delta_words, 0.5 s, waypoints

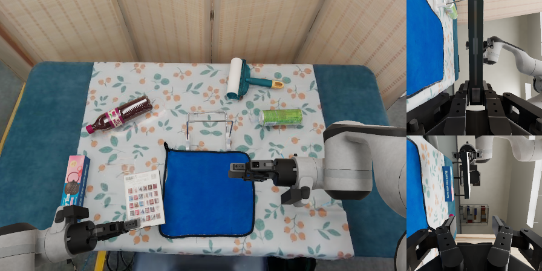R 78 670 183, -100 0 4, 0 -100 0, 55. L -188 699 48, 97 -1 23, 0 -100 -2, 17. Camera 853, -1 92 39, 100 1 0

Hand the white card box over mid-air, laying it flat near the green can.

R right 0 tipaway 0 open 1 L right 107 up 29 away 79 tipnear 1 cw 12 close 17
